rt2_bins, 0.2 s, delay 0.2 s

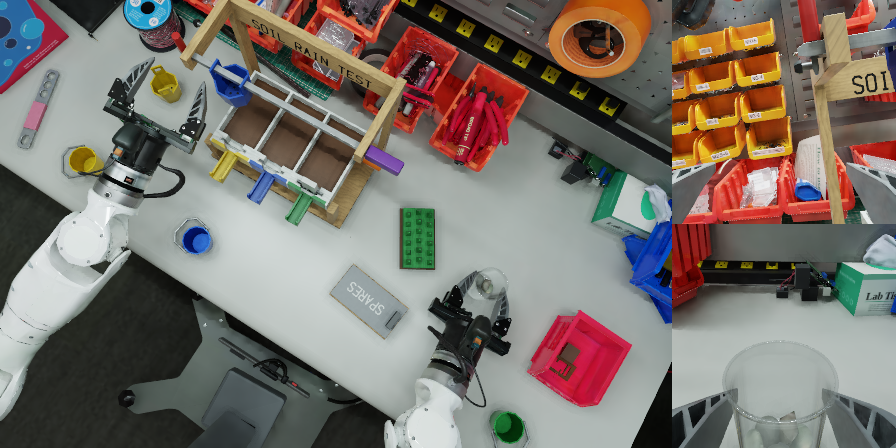R 650 -323 50, 94 -6 -35, -7 -100 0, 53. L 691 290 212, 98 0 18, 2 -99 -16, 81. Camera 488 -102 921, 16 8 -98, 47 -88 0

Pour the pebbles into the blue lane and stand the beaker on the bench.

0 124 149 153 154 132 128 130 128 128 128 128 128 128 0
